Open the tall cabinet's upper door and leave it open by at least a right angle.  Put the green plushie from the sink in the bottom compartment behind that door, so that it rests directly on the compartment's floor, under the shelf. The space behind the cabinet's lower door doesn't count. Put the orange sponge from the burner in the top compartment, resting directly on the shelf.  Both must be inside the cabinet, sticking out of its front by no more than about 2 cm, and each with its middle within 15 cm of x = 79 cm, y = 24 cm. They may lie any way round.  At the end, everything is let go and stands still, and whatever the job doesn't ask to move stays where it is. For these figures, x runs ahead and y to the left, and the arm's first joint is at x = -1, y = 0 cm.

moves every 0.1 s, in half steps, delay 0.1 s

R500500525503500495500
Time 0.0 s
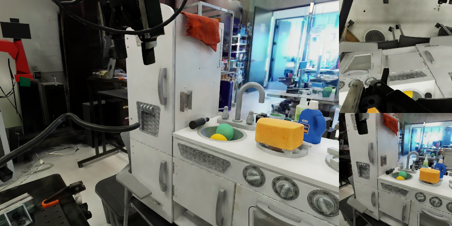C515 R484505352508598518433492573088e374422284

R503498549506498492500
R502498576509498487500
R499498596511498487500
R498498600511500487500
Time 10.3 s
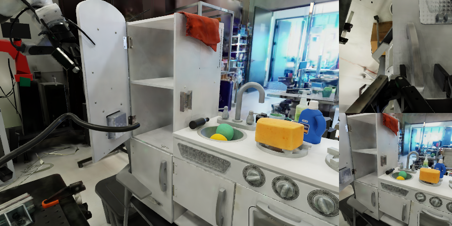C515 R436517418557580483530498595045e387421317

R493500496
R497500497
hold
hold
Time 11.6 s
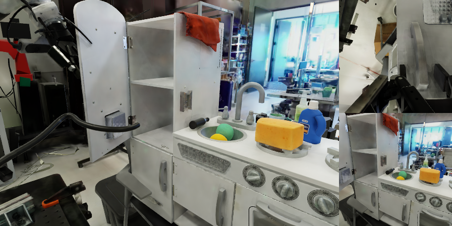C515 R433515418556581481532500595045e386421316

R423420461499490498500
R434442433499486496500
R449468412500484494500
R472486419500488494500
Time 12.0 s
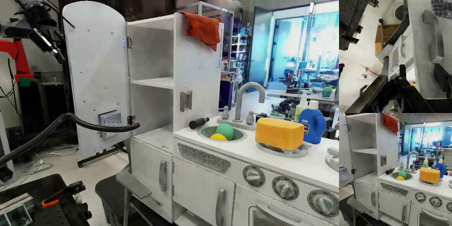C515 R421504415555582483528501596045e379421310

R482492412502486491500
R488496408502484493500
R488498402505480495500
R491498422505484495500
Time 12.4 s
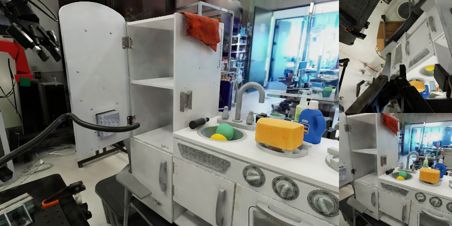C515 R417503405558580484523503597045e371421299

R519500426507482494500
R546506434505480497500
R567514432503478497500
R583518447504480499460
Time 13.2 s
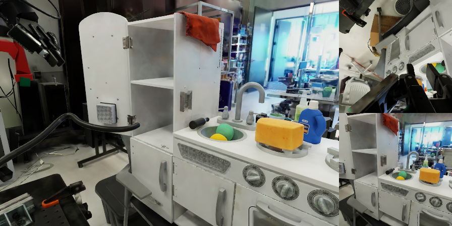C515 R431506387560580492509503600020e363426278

R585512494503486495485
R597512492502486493494
R581510493501488496500
R581514493501488496500
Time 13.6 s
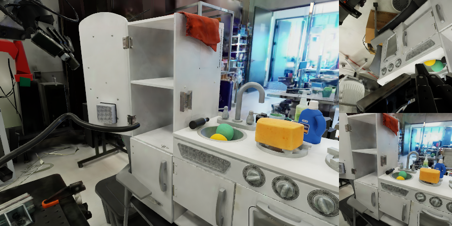C515 R443507386561579495505502600000e363426279

R584516496499486496500
R595520497499486496500
R576518498499488496500
R579520499499488498500
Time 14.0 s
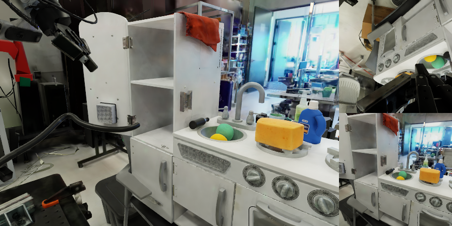C515 R455509384561579497501503600000e364425281

R581520501499486498500
R591520500499484498500
R575518501499488498500
R577518502499488498500
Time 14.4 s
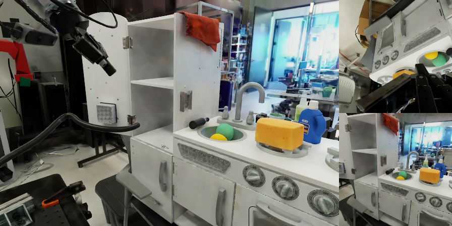C515 R466511383561579499497503600000e368423286

R582516505499486496500
R595516505499484496500
R578514506499486498500
R581516507499488498500
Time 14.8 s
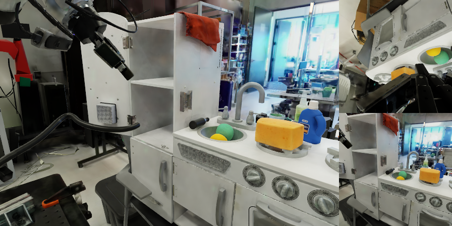C515 R478513381562578501493504600000e372422290

R583516509499486498500
R593516508499484496500
R577514508499486498500
R579516508499486498500
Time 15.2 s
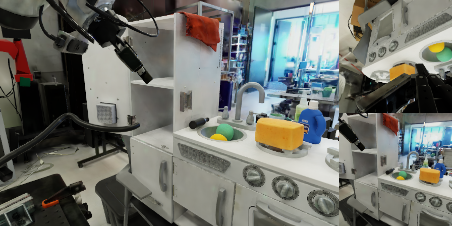C515 R489515380562578503489505599000e379420295

R584518511499486498500
R593518508499484498500
R577516510499486498500
R581518509498486499500
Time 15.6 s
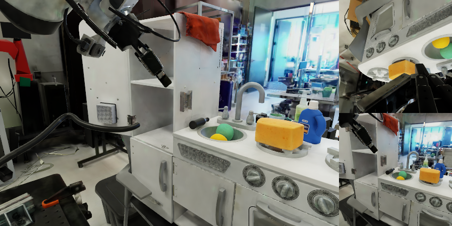C515 R501517379562578505485505599000e386420300

R584518511499486496500
R594518510499484496500
R577516510499486498500
R579518510499486498500
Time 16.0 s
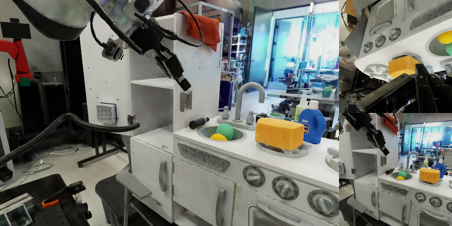C515 R513519377562578507482506598000e395420304

R584518511499486498500
R592518510499484498500
R575516511499486498500
R580518512501486498500
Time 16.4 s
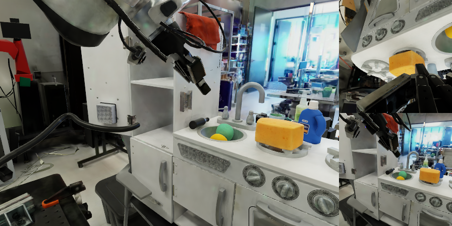C515 R524521376562578508478508597000e403422308

R582518513502486499500
R592518510502486499500
R577514510501488498500
R582516511501486498500
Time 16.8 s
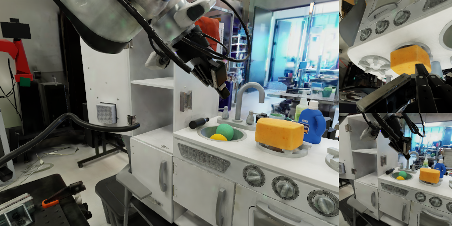C515 R536524375561578510474508596000e412424311

R584518511501486498500
R594518510501486498500
R578514512501488498500
R580516514501486498500
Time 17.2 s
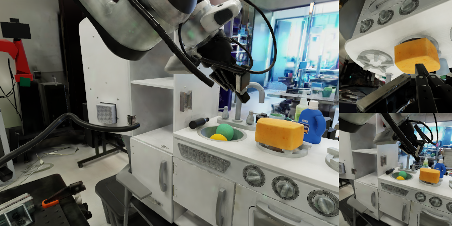C515 R547526374561579512470509595000e420428313

R585514514501486498500
R595514514501484498500
R580512514503488495500
R584514512503488495500
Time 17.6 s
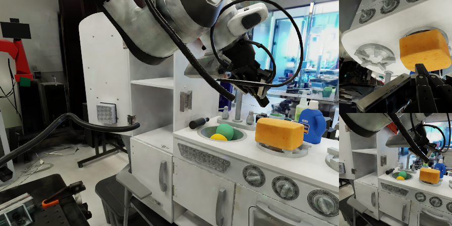C515 R559528373560579514466510593000e429433314

R589514513503488495500
R599514513501486498500
R582510511501488498500
R585514508501488498500
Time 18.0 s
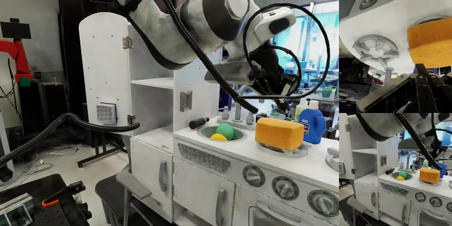C515 R570530373560578517461510592000e437438314

R583514509499490498500
R581512509499490498500
R575510509499490498500
R561508511499492498500
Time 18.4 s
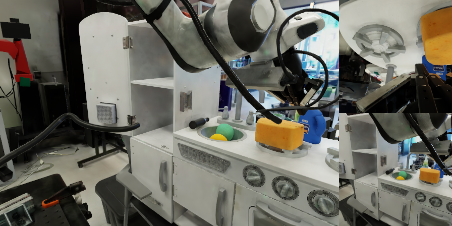C515 R581532372559578519458510590000e445445313

R551506511501494498500
R542504511501494498500
R536502511500494500500
R534502510
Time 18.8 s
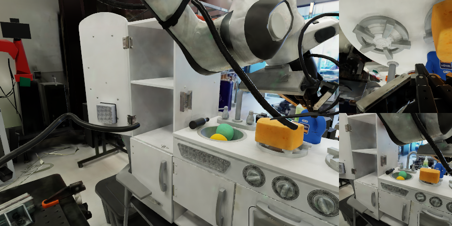C515 R587534372559578520456511589000e450451312

R531500508
R529502509499494498500
R527502507
R523502508
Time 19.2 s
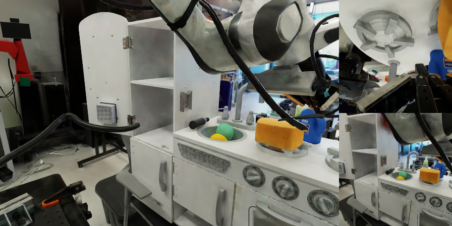C515 R591534372559578520455511589000e452454312

R517502508
R512500507
R506498509
R504498507
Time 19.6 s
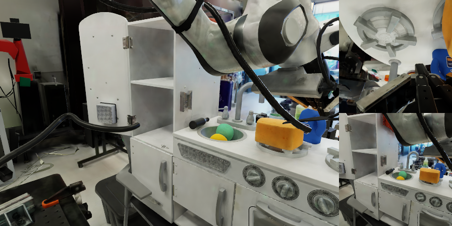C515 R593535371559578521454511588000e454456312

R504496507
R502498508
R503498505
R501500504
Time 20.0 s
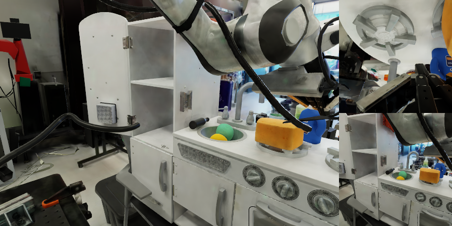C515 R593534372559578521454511588000e454456312

hold
hold
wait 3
R509526510
R518552520
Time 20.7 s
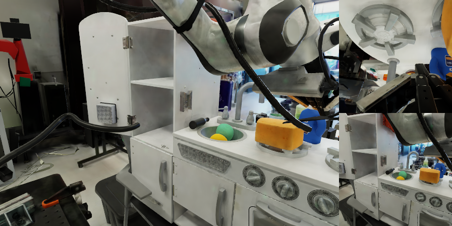C515 R594534372559578521453511588000e455457312

R521576534
R523590546
R522576542
R503544541
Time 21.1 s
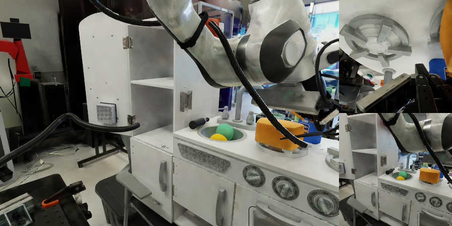C515 R594545376557579522452510587000e457462314

R483514536502502493500
R461498531500504494500
R444498530
R430498523
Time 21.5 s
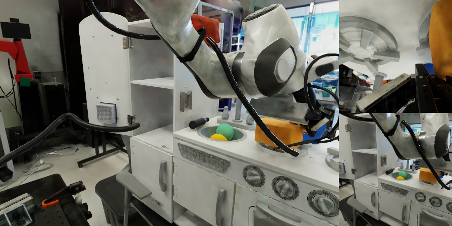C515 R594549382558578523452510587000e458466318

R420498518
R430472494496504507500
R443446474493504514500
R434416447485502523500
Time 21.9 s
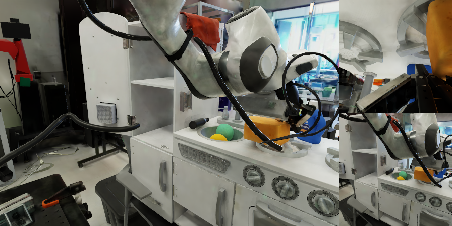C515 R587548386558578523452510587000e455461320

R418394433478498527500
R395414435473492522540
R379444444471490514540
R369478451472488510540
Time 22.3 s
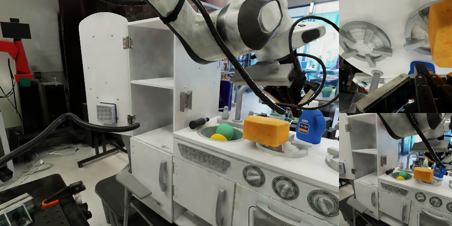C515 R580535380549586516449513585007e449451316

R390498459477490506540
R392502454474490505540
R391498451471490502540
R385494448469490500540
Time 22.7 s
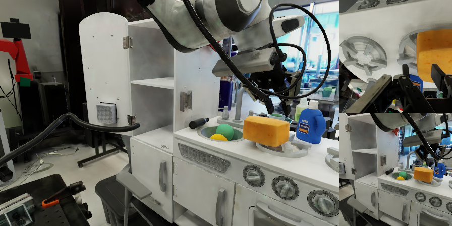C515 R567534377544589510443519580042e441442315

R403490454475494500540
R398488453472492497532
R396488452469488494523
R396492453469486492515
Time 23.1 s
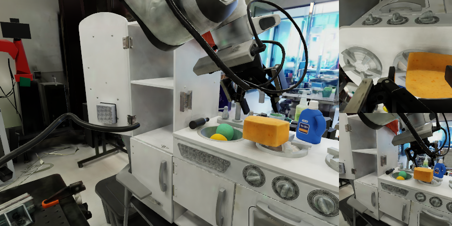C515 R555534374543590502437528572077e433435315

R401498464467482486506
R410500473468478480500
R435508489470474473500
R457514503477472467500
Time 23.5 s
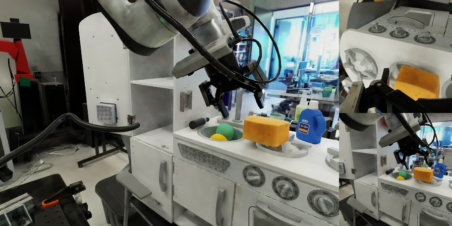C515 R544535371549587492431544558087e426431315

R480520518482468463500
R490524525484466465500
R497528534486466464500
R503532541489464466500
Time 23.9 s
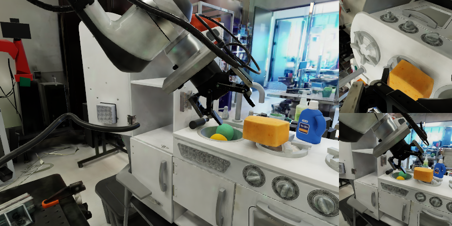C515 R543537374566575490433564538087e424430317

R504536545489464468500
R507538548489462468500
R510538551487462468500
R509536549488464470500
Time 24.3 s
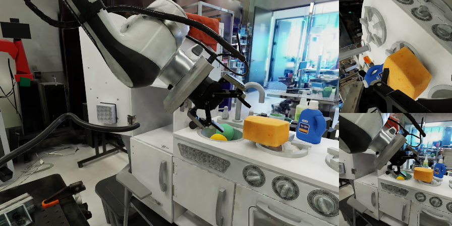C515 R545541379580561498441578518087e426433321

R506530536492474479500
R504526532495478481500
R503522526495480483500
R500522525496482485500
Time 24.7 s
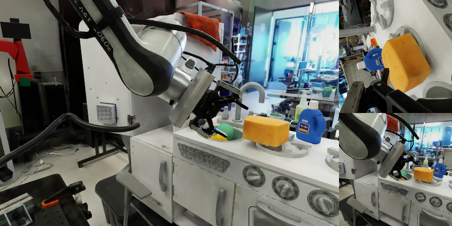C515 R547544385587550506450586504087e429436324

R496524522496482486500
R493522519498486492500
R490522517500486492500
R492522517498486492500
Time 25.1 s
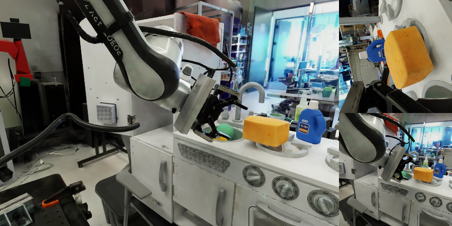C515 R549545387590543511457590497087e431438326

R491524519498486492500
R490524515501488496500
R486522510501492498500
R487518506502494501500
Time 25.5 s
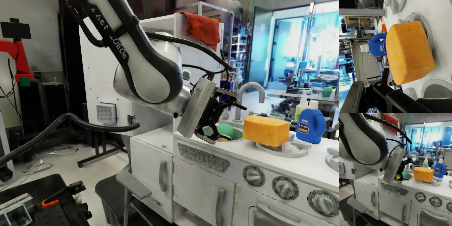C515 R550546389591539514462592492087e432439327

R485516504505496503500
R484514502505496503500
R484514502505496503500
R485514500
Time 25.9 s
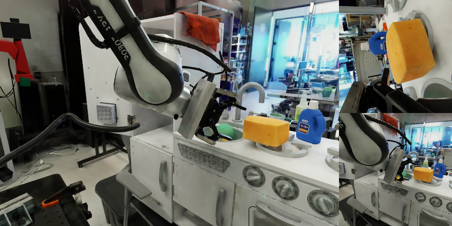C515 R550547390591538515463593492087e432439328

R486512495
R490508492
R492504494
R495498495
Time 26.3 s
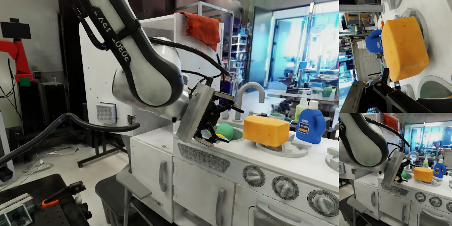C515 R548549390591538517462592493087e432439328

R498496499
R498494499
R498494499
R498494499
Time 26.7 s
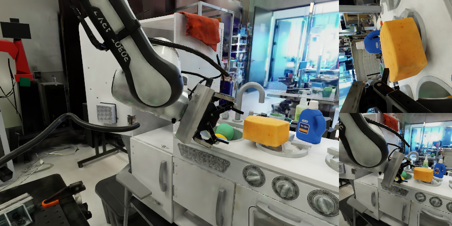C515 R548549390591539517462592493087e432439328

R498494501
R498496499
hold
hold
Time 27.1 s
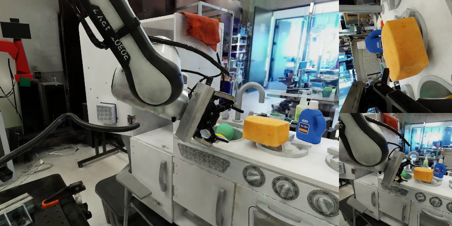C515 R548548390591539517462592494087e432439328

hold
hold
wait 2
R522502504500496500500
R541506507500494500500
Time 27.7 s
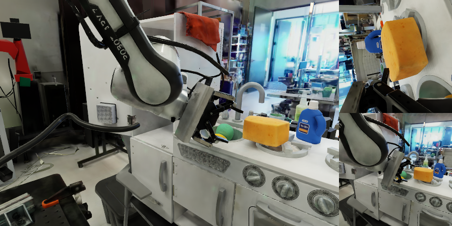C515 R548548390591539517462592493087e432439328

R561510512500492500500
R579516516501492502500
R586524518501494502500
R587530522
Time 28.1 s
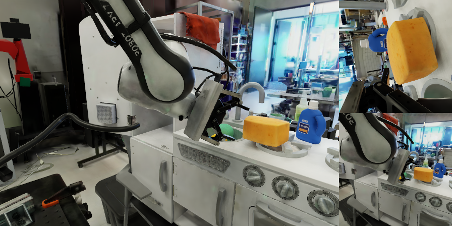C515 R553547390590538520463592491087e434441328

R581534524
R573534526
R560530521
R544524517
